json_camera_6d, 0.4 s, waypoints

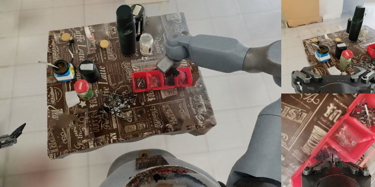R 140 -81 1003, 1 33 95, -73 -65 23, 7. L -441 87 664, 24 -54 80, 96 27 -10, 103. Camera 962, 0 -32 -95
{"right": {"position": [0.140, -0.081, 1.003], "rotation": [-0.688, 0.687, -0.232, -0.725, -0.649, 0.229], "gripper": 0.007}, "left": {"position": [-0.441, 0.087, 0.664], "rotation": [0.160, -0.796, -0.584, 0.957, 0.269, -0.104], "gripper": 0.103}}

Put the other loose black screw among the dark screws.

{"right": {"position": [0.141, -0.085, 0.988], "rotation": [-0.688, 0.687, -0.232, -0.726, -0.649, 0.229], "gripper": 0.020}, "left": {"position": [-0.441, 0.087, 0.664], "rotation": [0.160, -0.796, -0.584, 0.957, 0.269, -0.104], "gripper": 0.103}}
